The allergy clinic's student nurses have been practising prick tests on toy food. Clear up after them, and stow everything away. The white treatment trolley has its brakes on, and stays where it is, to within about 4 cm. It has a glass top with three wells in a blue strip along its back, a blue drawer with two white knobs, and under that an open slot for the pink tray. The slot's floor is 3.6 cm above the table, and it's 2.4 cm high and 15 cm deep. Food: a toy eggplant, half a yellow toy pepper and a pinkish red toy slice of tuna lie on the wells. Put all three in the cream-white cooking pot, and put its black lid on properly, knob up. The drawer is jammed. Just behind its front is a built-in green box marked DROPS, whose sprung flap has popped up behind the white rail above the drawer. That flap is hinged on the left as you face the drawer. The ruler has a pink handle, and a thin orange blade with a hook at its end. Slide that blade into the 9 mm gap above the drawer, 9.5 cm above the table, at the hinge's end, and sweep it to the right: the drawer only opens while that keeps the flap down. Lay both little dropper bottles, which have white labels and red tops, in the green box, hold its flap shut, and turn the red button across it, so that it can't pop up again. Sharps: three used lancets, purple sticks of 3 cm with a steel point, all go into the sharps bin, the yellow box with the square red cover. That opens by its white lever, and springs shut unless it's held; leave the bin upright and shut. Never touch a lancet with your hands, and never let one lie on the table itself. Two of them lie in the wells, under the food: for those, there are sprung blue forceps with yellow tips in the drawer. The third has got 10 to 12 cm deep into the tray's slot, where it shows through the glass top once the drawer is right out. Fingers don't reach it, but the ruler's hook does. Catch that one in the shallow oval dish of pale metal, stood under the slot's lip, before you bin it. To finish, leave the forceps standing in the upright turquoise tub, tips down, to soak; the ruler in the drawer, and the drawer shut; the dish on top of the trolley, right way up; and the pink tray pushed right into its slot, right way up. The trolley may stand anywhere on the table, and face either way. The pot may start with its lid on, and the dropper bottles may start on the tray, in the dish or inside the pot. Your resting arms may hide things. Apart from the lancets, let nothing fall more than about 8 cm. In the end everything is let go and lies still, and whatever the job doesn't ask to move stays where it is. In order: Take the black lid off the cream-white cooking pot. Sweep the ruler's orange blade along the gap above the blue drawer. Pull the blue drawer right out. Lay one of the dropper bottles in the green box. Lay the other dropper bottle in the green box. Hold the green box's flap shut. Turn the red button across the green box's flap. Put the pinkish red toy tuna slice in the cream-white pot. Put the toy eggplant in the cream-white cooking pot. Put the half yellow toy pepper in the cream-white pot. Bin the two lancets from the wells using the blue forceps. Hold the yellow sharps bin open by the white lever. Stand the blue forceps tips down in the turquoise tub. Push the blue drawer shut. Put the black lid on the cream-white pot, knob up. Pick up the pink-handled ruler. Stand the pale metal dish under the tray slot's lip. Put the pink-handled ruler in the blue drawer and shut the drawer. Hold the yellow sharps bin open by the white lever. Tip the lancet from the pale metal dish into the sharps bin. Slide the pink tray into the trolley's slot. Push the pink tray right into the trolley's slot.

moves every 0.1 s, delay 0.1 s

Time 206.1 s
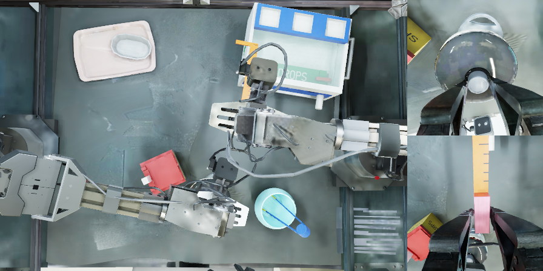C587 R527664265503598518598501482018 L507694216499600501596501474024

R528490469498499501490
R528494469
R528497469498498501490
R528501469
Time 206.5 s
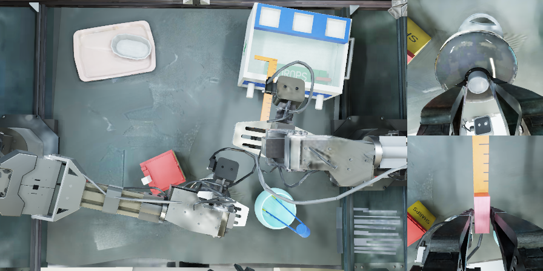C587 R536661256501599516598501482018 L507694216499600501596501474024

R528503469498499500490
R528507469
R527509470498499499490
R527513470498498499490
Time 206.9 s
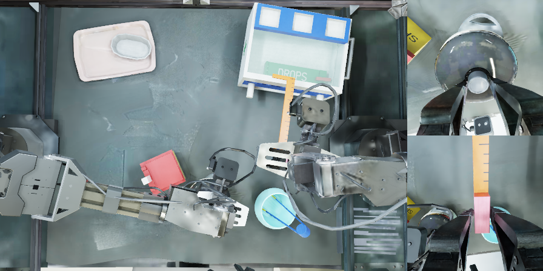C587 R548663245501599513598501482018 L507694216499600501596501474024

R526515471
R526518472498498500490
R525520472
R524523473498499499490
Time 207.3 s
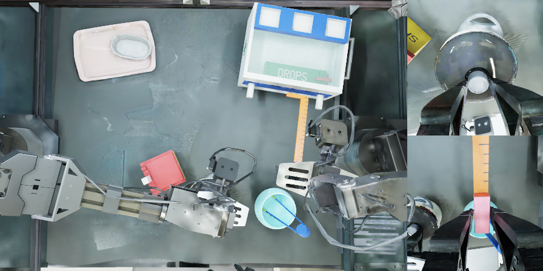C587 R557668235500599511598502482018 L507694216499600501596501474024

R524525474498498499490
R522526477
R518523479499498499490
R514520483
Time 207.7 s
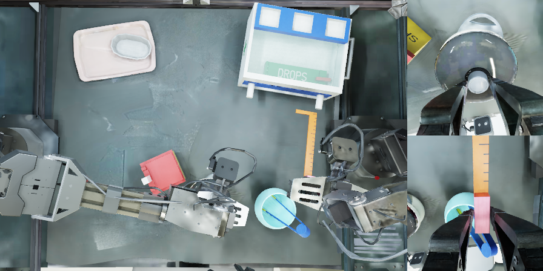C587 R564676228500600509598502483018 L507694216499600501596501474024

R512518487
R510516490500499498490
R508513491
R507512493
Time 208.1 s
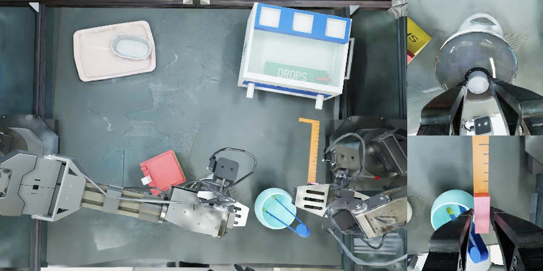C587 R568680224500600508598501483018 L507694216499600501596501474024

R506510493
R505510494
R506510494
R506510494
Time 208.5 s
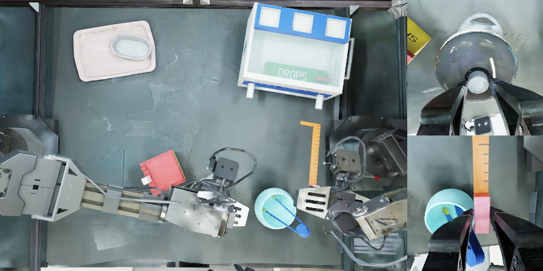C587 R569682223500600508598502483018 L507694216499600501596501474024

R505508495
R503507497
R502505498
R502505498
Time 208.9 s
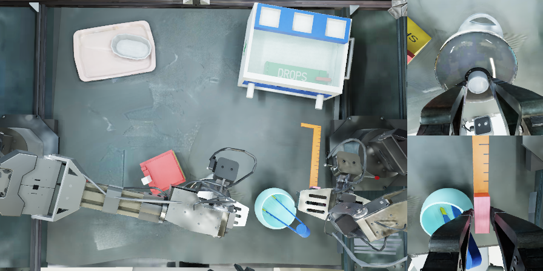C587 R570684222500600508599502483018 L507694216499600501596501474024

R502505498
R502504498
R501503499
hold
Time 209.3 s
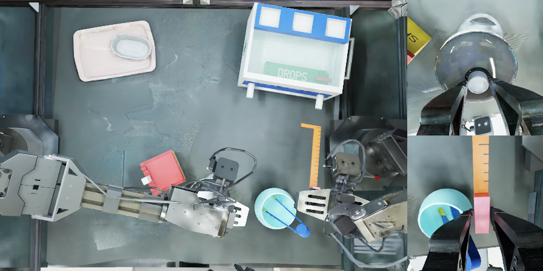C587 R570684222501600508599500483018 L507694216499600501596501474024

hold
hold
hold
hold
L500500500500500500523
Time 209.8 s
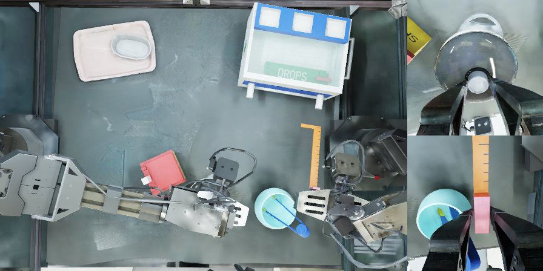C587 R570685222501600509599500484018 L507695216499600501596501474024

L500499500500500500523
L500500500500500500516
hold
hold
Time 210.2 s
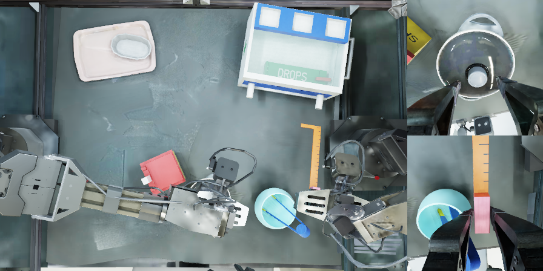C587 R570685222501600509599500484018 L507695216499600501596501474045

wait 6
L498485504500501499500
L497470506499503498500
L490468517497510496500
L485470526496516494500
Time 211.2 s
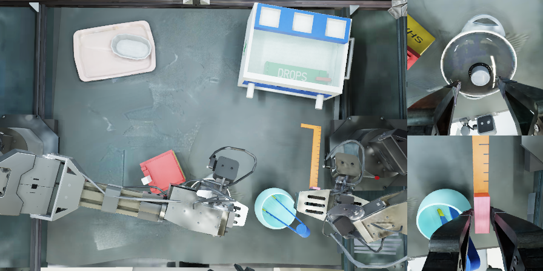C587 R570685222501600509599500484018 L506692218498600500595502470045

L481480533496518494500
L479485535496518494500
L478489533496518493500
L478489533497518492500
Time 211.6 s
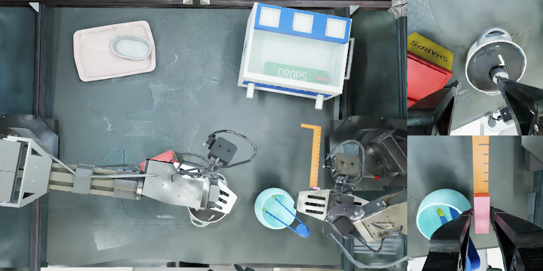C587 R570685222501600509599500484018 L499686230505600494584493446045

L478491532498517491496
L477493533498516490500
L477493533499516490495
L478494533500515489500
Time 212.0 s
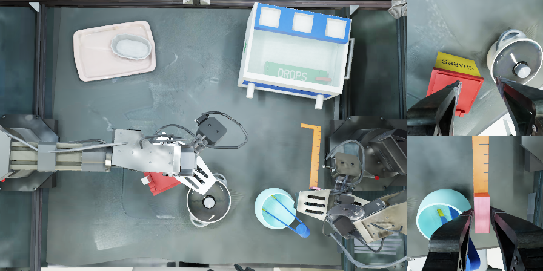C587 R570685222501600509599500484018 L493684241513599490571484431041

L478497533501514489500
L478498532502514489500
L478498533504514489500
L477499533505513489500
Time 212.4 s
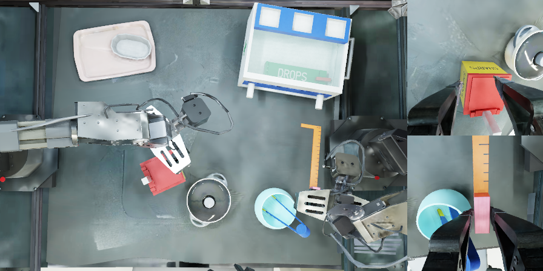C587 R570685222501600509599500484018 L485682254525596489551477417040

L478500533506512488494
L478501533507511488494
L478502533508511489494
L479503532509510490500
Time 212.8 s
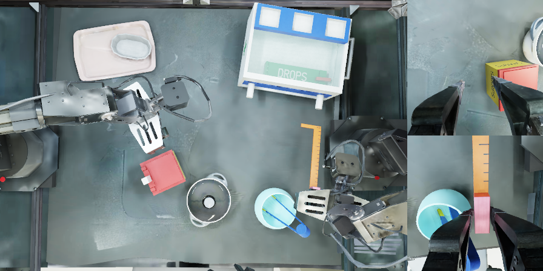C587 R570685222501600509599500484018 L479682265535593492536478409034

L478505532510510491500
L478507533511509491500
L479509533512509493500
L479510532512508494500
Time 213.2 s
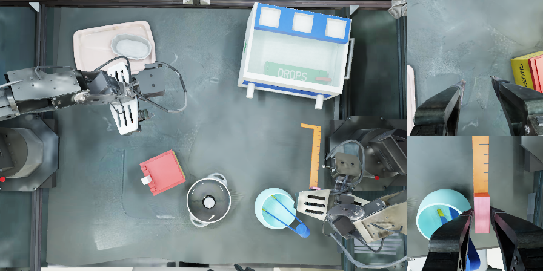C587 R570685222501600509599500484018 L472682277545589499520488403032

L479512531513508495494
L479514531513508496494
L478519531513507499500
L478521530513507500500
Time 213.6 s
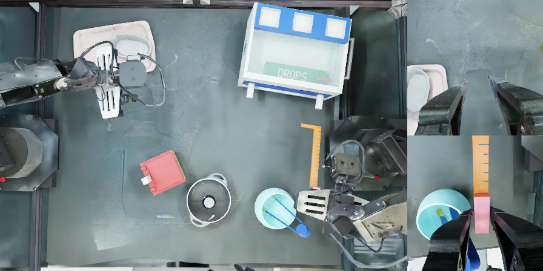C587 R570685222501600509599500484018 L464686291551585509506507400026

L485517518508504501500
L486518518507504502500
L484521521510507503500
L486519516506504503500
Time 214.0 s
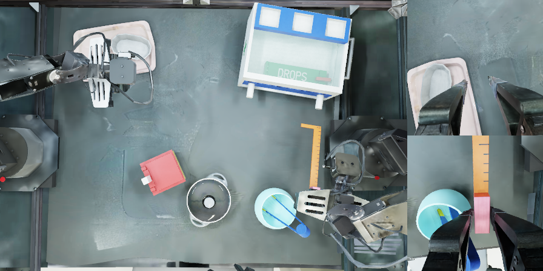C587 R570685222501600509599500484018 L459690299552584517497522402026

L486520515505503504500
L487522513506505505500
L486522514507505505500
L489518508503502504500
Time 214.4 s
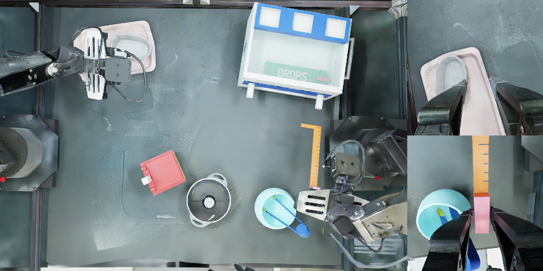C587 R570685222501600509599500484018 L455694305551583522490531406026

L491515506502502503500
L492515506502503503500
L492516506502502504500
L492515505501501503500
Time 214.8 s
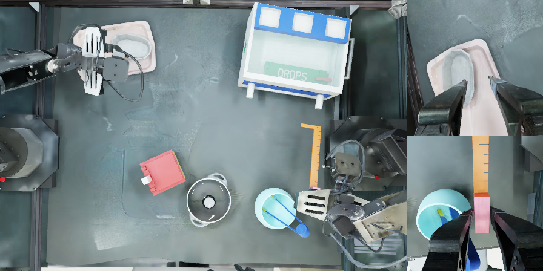C587 R570685222501600509599500484018 L454696308550583524486535408026

L492514503501502503500
L492514503501501503500
L493513503501501503500
L493513502501501503500
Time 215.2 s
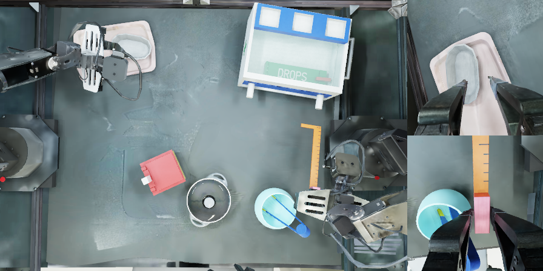C587 R570685222501600509599500484018 L452697311549583527482539410026

L494512500
L495511498
L496510496
L496510496498500502500
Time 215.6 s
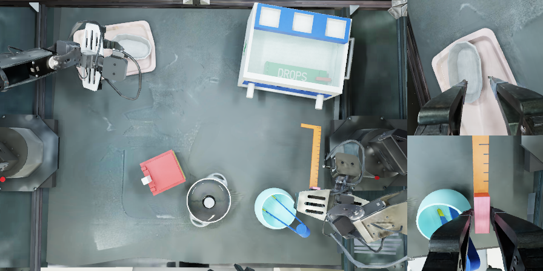C587 R570685222501600509599500484018 L452698312548583528481541411026

L496510496
L496509496
L497506497
L498504498
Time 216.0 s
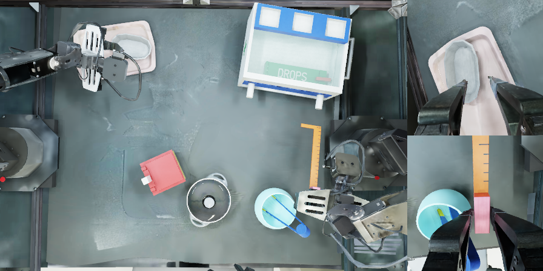C587 R570685222501600509599500484018 L451700312547584527481540410026

L499503499
hold
hold
hold
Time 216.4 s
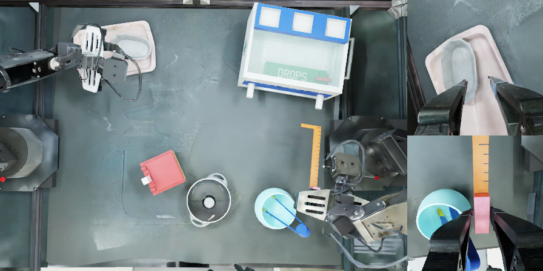C587 R570685222501600509599500484018 L451700311547584526481539410026

hold
L505506503
L510512507500499499500
L510509507
L511506507
L512505507
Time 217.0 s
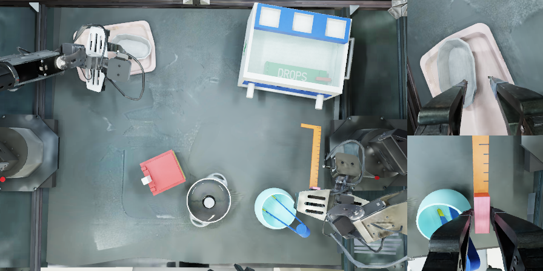C587 R570685222501600509599500484018 L452705313546585526481538409026

L512506506
L511503504
L510502503
L509502503
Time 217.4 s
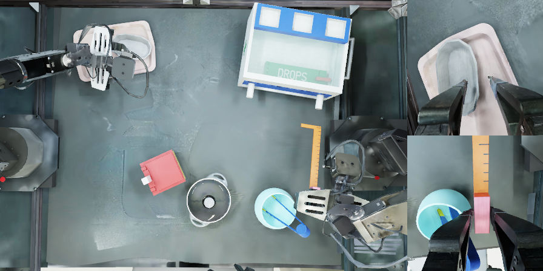C587 R570685222501600509599500484018 L453708314546585527482538409026

L509503502
L510503502
L510503502
L509500501
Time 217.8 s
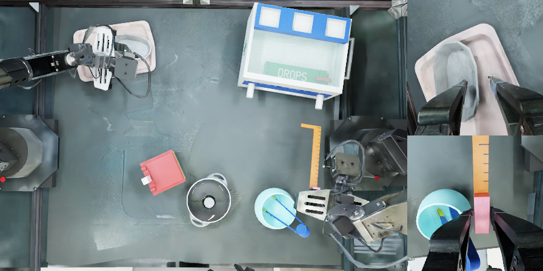C587 R570685222501600509599500484018 L454710315546584527482539410026

L507499500
L506500499
L506499499
L505499498
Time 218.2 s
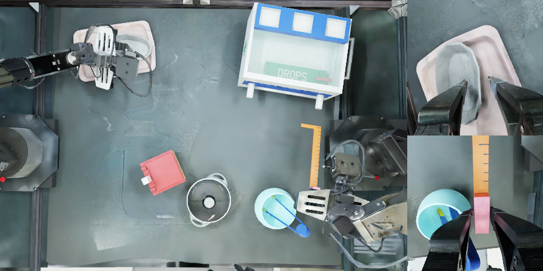C587 R570685222501600509599500484018 L455710316547584527483539409026

L505499498
L504499499
L504500498
L502499499
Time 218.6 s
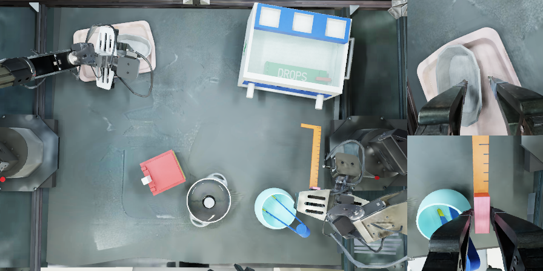C587 R570685222501600509599500484018 L456710316547584527482539410026

L501500498
L502499499
hold
hold
hold
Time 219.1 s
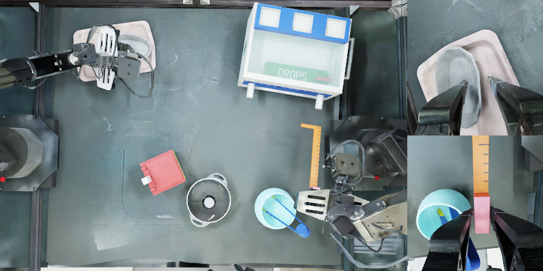C587 R570685222501600509599500484018 L456710315547584527481539410026

hold
hold
hold
hold
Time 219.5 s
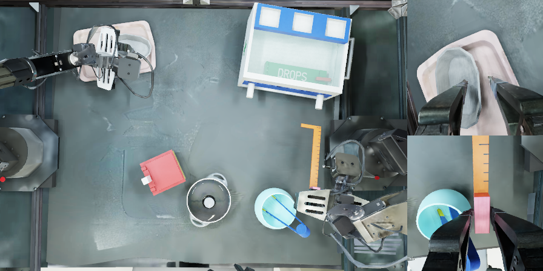C587 R570685222501600509599500484018 L456710315547584527482539410026

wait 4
L499500501500499501475
L500500500500500501475
L500500500500501500488
hold
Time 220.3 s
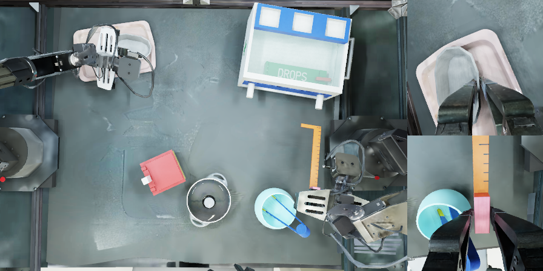C587 R570685222501600509599500484018 L456710315547584527481539410002

hold
hold
hold
hold
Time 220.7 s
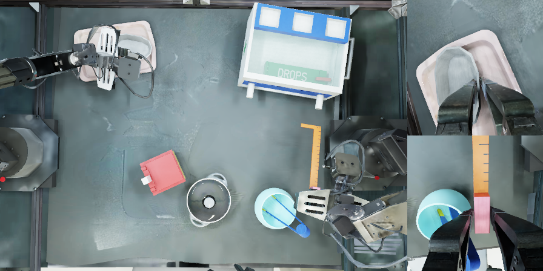C587 R570685222501600509599500484018 L456710315547584526481539410002

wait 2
L500486501
L502472501501500499499
L510468496503501499499
L518470493504501499499
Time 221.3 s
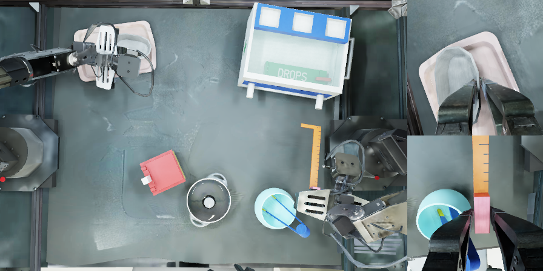C587 R570685222501600509599500484018 L456707315546585526484537408002

L527483484503503500499
L533492479502504501499
L535495479502503501499
L535498478502503501499
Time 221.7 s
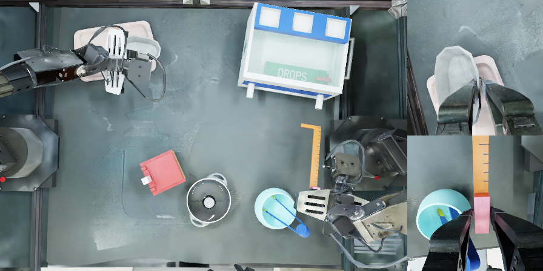C587 R570685222501600509599500484018 L467702309546585527485537408002

L535497479503503500499
L535497479502503500499
L536497479
L536496479
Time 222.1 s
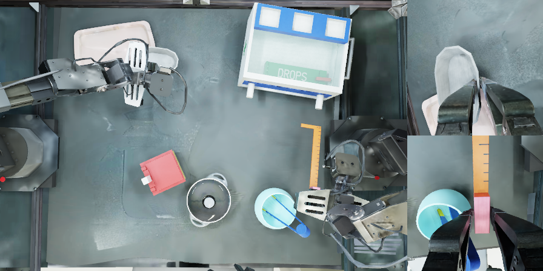C587 R570685222501600509599500484018 L478702301546585527484537409002

L536497478502501500499
L536496478
L536495478502502499499
L535496478
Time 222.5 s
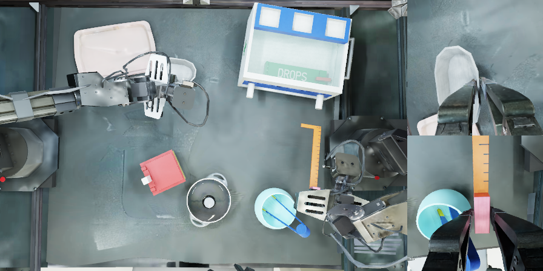C587 R570685222501600509599500484018 L489702295545585527485538409002

L535496477
L534497475
L534498473
L532499472
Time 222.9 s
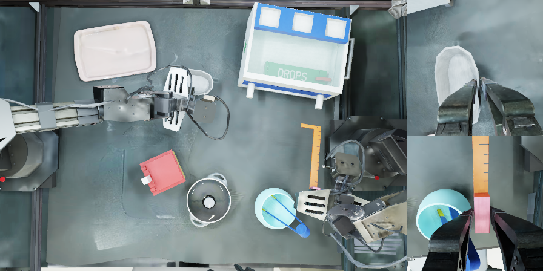C587 R570685222502600509599500484018 L501702286545585527484538409002

L531499471
L530500470
L530500470
L531500470
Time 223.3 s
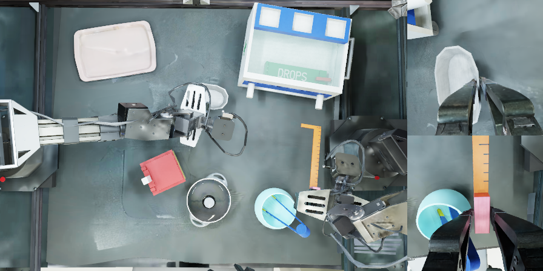C587 R570685222502600509599500484018 L510704278545585528484538409002

L534499474
L536499478501500498499
L539498487
L541497493
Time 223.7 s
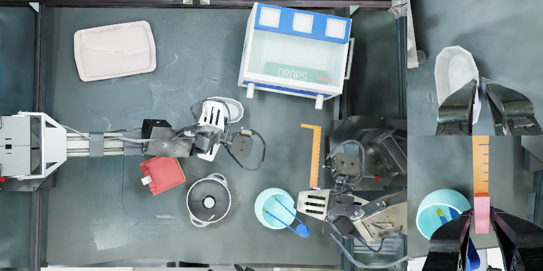C587 R570685222502600509599500484018 L521707269545585528484538409002

L543496498
L542495500
L543494500
L542493500
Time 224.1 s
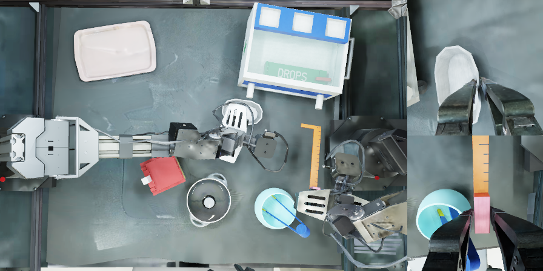C587 R570685222502600509599500484018 L536710269544585528484538409002

L529491501
L524491504
L524492505501501497499
L519492506
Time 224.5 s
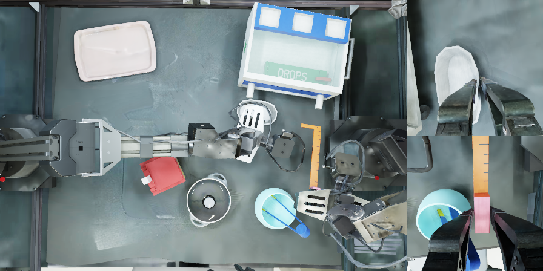C587 R570685222502600509599500484018 L544711269545585528484539409002

L514492510
L510494515
L508496517
L505496514
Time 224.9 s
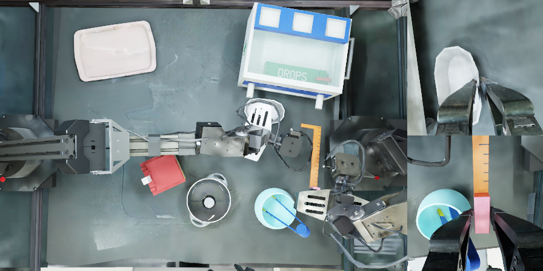C587 R570685222502600509599500484018 L549711270546584528483539410002

L503497516
L502496516
L501497518
L500499520
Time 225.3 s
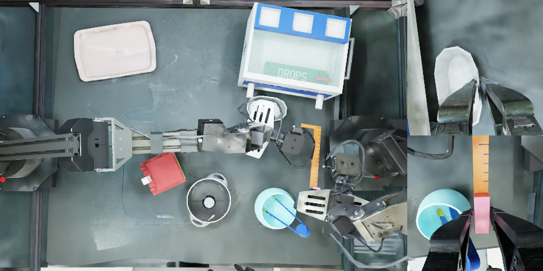C587 R570685222502600509599500484018 L551711272547584528483539410002

L500498521
L500498519
L498498516
L498498515
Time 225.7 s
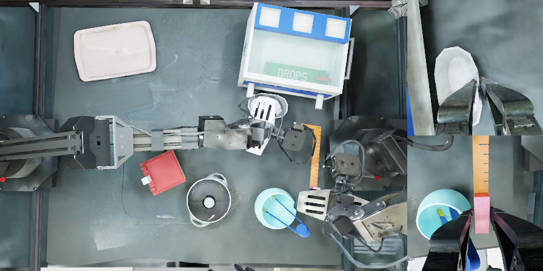C587 R570685222502600509599500484018 L551711274547584527483539410002

L498498515
L498498513
L497498513
L497498512
L498498512
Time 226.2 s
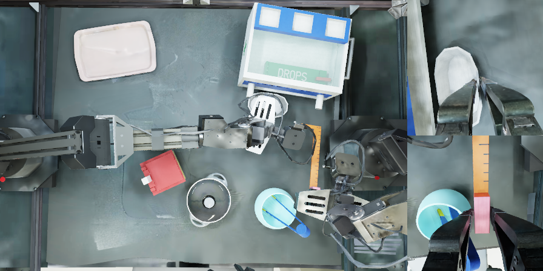C587 R570685222502600509599500484018 L551711274547584528483539410002

L498498510
L498498507
L499498504
L499498502
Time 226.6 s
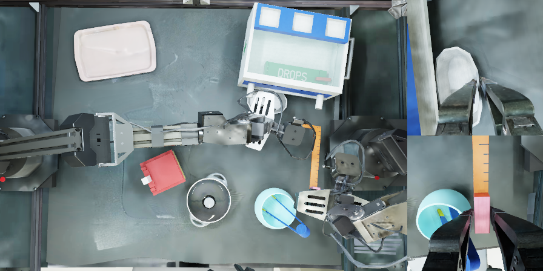C587 R570685222502600509599500484018 L551711277547584528484540410002

L499499502
hold
L499499501500500500517
L499499502500500500517
L501497500500500500512
L501498495
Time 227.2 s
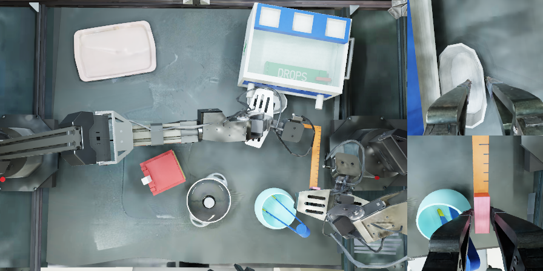C587 R570685222501600509599500484018 L550712279546584529485540409017

L502499495
L502498494
L503497494
L503499494
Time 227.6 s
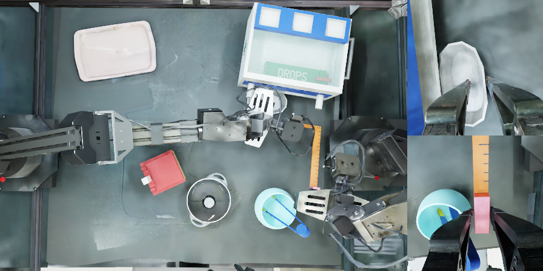C587 R570685222501600509599500484018 L550712279545584529485539409017

L503499495
L502499494
L502498495
L496485493
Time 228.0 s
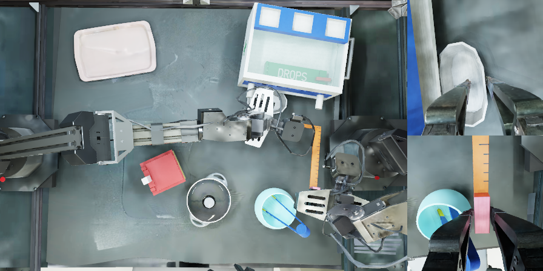C587 R570685222501600509599500484018 L550712279545584529485539409018

L490473488500501498500
L486469486504507500500
L486466487507513501500
L485470489510517502500
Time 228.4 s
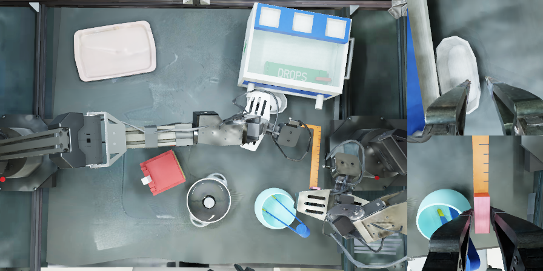C587 R570685222501600509599500484018 L546707275545585528477542412018

L484475490510518502500
L483477491510518502507
L482479492511518503507
L481480495511518503508
